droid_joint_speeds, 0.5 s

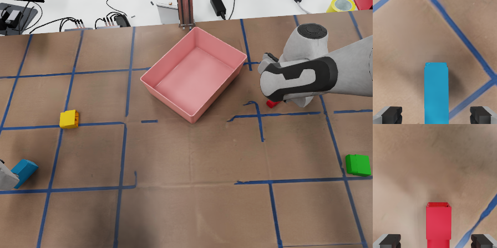R joints 5 40 1 -110 -1 149 104, 615 -310 65, -1 0 -100, -80 -60 0, 64. L joints 12 17 15 -150 -18 165 127, 367 586 91, 1 -1 -100, -62 -79 0, 63. Camera 170 -18 804, 42 4 -91, -2 -100 -6

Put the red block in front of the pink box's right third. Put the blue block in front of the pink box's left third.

[0.00, 0.00, 0.00, 0.00, 0.01, 0.00, 0.00, 0.18, 0.00, -0.01, 0.00, -0.01, 0.00, 0.00, 0.00, 0.18]
